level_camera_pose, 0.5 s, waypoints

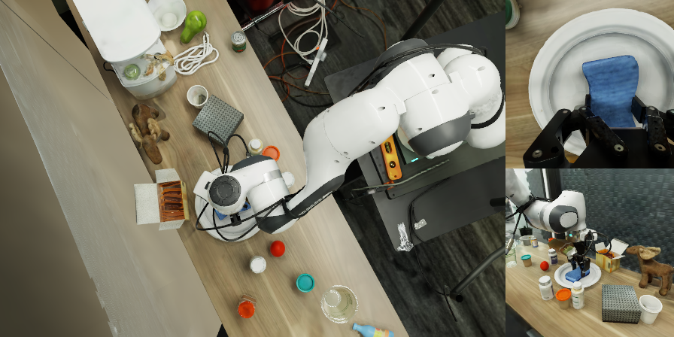R -65 1302 90, 0 100 -1, 28 -1 -96, 53. Camera 1321, 0 99 14, 100 0 0
R484825272500600499528499404053

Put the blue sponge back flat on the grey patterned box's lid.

R484814274500600499531499405013
